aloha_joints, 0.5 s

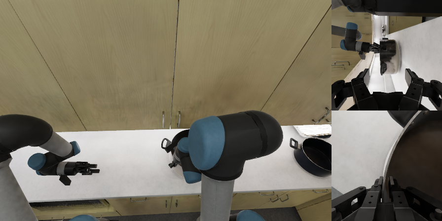R joints -169 -66 143 -175 -86 -26, 355 -69 122, 12 10 -99, 60 -80 -1, 9. L joints -149 -43 114 -80 -149 -98, 325 395 142, 1 -100 -8, 0 8 -100, 63. Camera -61 19 1074, 67 -3 -75, -2 -100 2
[-2.606, -0.743, 1.983, -1.405, -2.603, -1.714, 0.74, -2.955, -1.147, 2.502, -3.062, -1.499, -0.456, 0.11]

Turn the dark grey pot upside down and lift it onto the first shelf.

[-2.606, -0.743, 1.983, -1.405, -2.603, -1.714, 0.74, -2.865, -1.131, 2.473, -3.060, -1.516, -0.338, 0.00]
